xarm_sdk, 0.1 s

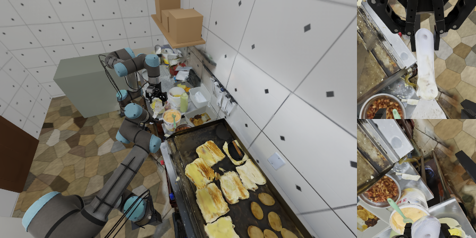R 218 -70 478, 26 42 -87, -85 53 0, 34. L 282 15 536, -6 -16 -99, -82 57 -4, 88. Camera 203 -687 1232, 20 59 -78, 95 -32 0
right.set_servo_cartesian([218.5, -70.4, 477.7, 179.8, 29.7, -122.0])
right.set_gripper_position(334)
left.set_servo_cartesian([282.4, 14.6, 536.3, -177.6, -9.6, -125.5])
left.set_gripper_position(850)

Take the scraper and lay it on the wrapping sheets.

right.set_servo_cartesian([218.3, -70.6, 477.9, 179.8, 29.7, -122.0])
right.set_gripper_position(0)
left.set_servo_cartesian([255.2, -13.3, 532.4, -180.2, -9.7, -121.9])
